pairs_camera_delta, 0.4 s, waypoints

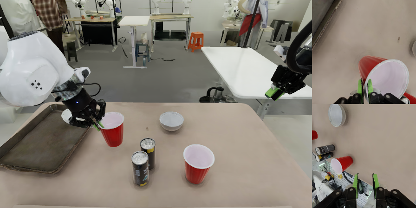R 412 -33 629, -54 75 39, 83 38 41, 30. L -203 79 636, 29 69 66, 82 -54 20, 8. Camera 569, 1 -83 -55

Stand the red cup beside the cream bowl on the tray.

R: position x=+0 y=+0 z=+0 rotation rx=+0.0 ry=+0.0 rz=-0.1 grip=+1 | L: position x=-67 y=-17 z=-27 rotation rx=-0.4 ry=-0.6 rz=+0.4 grip=-1
